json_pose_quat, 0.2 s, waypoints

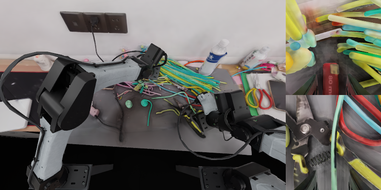R 233 -227 28, 42 19 -89, 42 -91 0, 36. L 477 -25 20, 60 -16 -78, -28 -96 -2, 34. Camera 59 4 557, 46 1 -89, 2 -100 -1
{"right": {"position": [0.233, -0.227, 0.028], "rotation": [0.051, -0.949, -0.210, -0.231], "gripper": 0.036}, "left": {"position": [0.477, -0.025, 0.020], "rotation": [0.040, 0.934, -0.138, 0.328], "gripper": 0.034}}

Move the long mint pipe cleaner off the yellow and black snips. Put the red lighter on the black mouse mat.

{"right": {"rotation": [0.051, -0.948, -0.210, -0.232], "gripper": 0.000}, "left": {"position": [0.476, -0.026, 0.018], "rotation": [0.041, 0.934, -0.139, 0.325]}}
